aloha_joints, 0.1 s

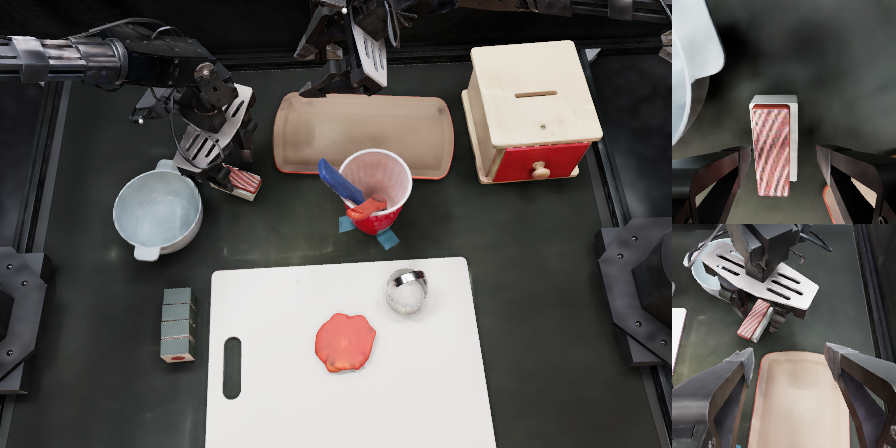R joints -40 14 9 60 39 -85, 258 11 188, -5 79 -61, 100 7 1, 53. L joints 34 20 15 -4 55 -117, 211 123 30, -7 -4 -100, 90 -44 -4, 49. Camera -250 -19 802, 43 0 -90, -4 -100 -2
[0.599, 0.351, 0.270, -0.066, 0.959, -2.040, 0.92, -0.703, 0.239, 0.161, 1.039, 0.672, -1.478, 1.00]

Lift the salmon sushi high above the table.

[0.607, 0.368, 0.283, -0.067, 0.959, -2.033, 0.91, -0.703, 0.239, 0.161, 1.038, 0.672, -1.478, 1.00]
